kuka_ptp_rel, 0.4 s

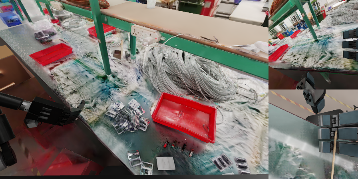R joints 17 -68 -82 -110 -59 -47 49, -89 -276 30, -31 -23 -92, -76 -53 39, 9, tips -112 -72 125, -88 -85 117, -64 -102 117, -43 -121 111. L joints -87 -54 -149 113 -93 -131 -48, 464 420 198, 89 31 -35, 31 -95 -5, 114, tips -111 41 144, -161 174 130, -136 197 129, -109 215 122. Torso joints 29. Base. Camera 41 -2 768, 69 1 -72, 0 -100 -1

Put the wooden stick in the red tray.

R: PTP_REL {A1 0.73, A2 1.01, A3 0.42, A4 -0.66, A5 -0.19, A6 0.38, A7 1.87}
R: GRIP(8.4)
